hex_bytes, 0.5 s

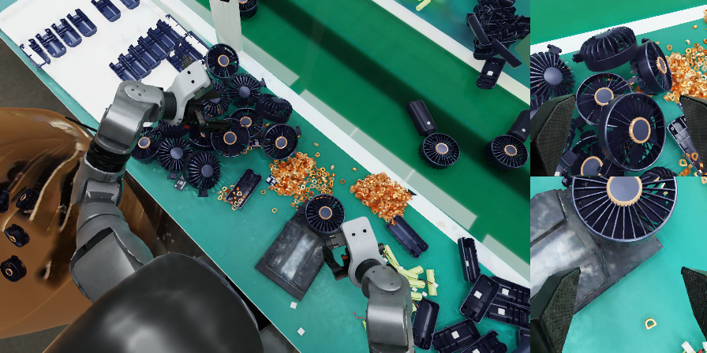R 153 641 80, -18 82 55, 95 0 31, 67. L -81 543 327, 74 60 29, 40 -6 -91, 72. Camera 708, 0 95 33, 100 0 0

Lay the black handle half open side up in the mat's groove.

6B480A74780F83D80131F800800800800800800256
